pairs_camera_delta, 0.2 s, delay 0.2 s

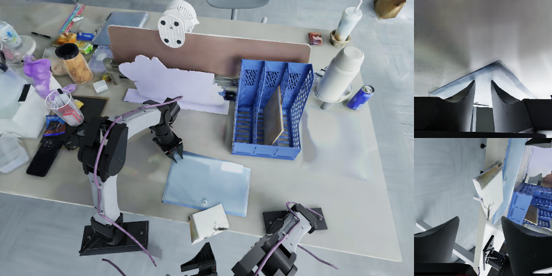R -2 373 761, -22 -46 86, -4 -88 -48, 71. L -119 78 949, 14 62 77, 79 -55 29, 25. Camera 874, -2 -50 -86

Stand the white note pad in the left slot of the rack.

R: position x=-21 y=-1 z=+32 rotation rx=+12.7 ry=-1.1 rz=-7.9 grip=+1 | L: position x=-1 y=+12 z=+8 rotation rx=-1.6 ry=-0.8 rz=+0.5 grip=-1
